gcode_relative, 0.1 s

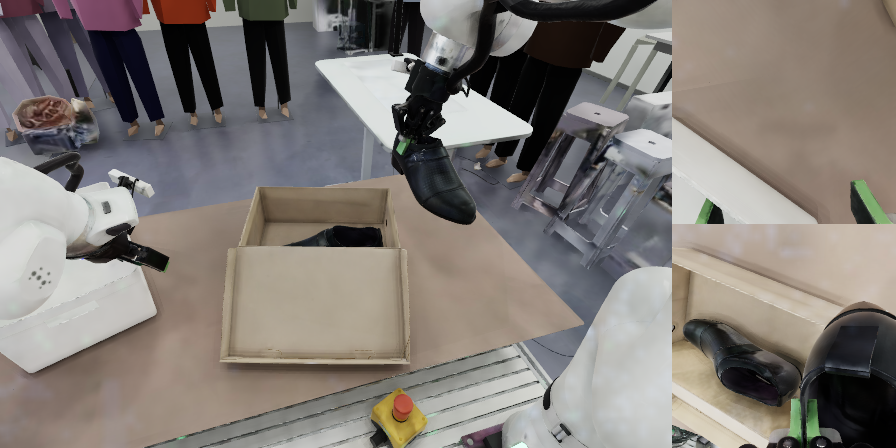R 518 -330 244, -2 33 -94, 7 -94 -33, 4. L 465 227 103, 41 -19 -89, -52 -85 -7, 83. Camera -83 2 617, 72 -22 -66, -28 -96 1

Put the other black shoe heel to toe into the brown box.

T1 G91 G1 X0.8 Y12.1 Z0.9 A-0.1 B-0.3 C4.2 S0.0
